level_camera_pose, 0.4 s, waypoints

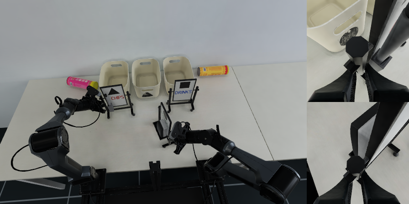R 74 802 306, -59 76 28, 41 -1 91, 13. L -318 804 516, 37 78 51, 81 0 -59, 13. Camera 941, -2 84 55, 100 3 0
R518700327441576528541499591013 L420701379537578551581500441013

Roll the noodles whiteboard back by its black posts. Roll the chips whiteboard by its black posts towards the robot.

R517701327441577524537499593000 L424702380537577551581500441000
